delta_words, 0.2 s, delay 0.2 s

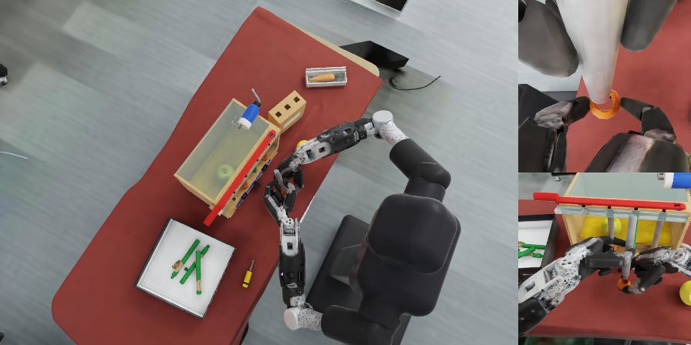R 89 1315 246, -7 68 -73, -89 28 35, 30, tips 19 12 141, 21 67 146, 4 36 87, -12 31 84, -31 30 83. L 67 1214 266, 12 4 99, -96 25 10, 14, tips 14 24 139, 12 62 144, 15 37 84, 30 31 80, 47 27 75. Camera 1409, 0 97 23, 100 0 0

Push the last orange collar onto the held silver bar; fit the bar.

R right 0 close 30t500500500 L down 18 near 1 tipnear 1 tipright 1 close 14t500500500i500500500
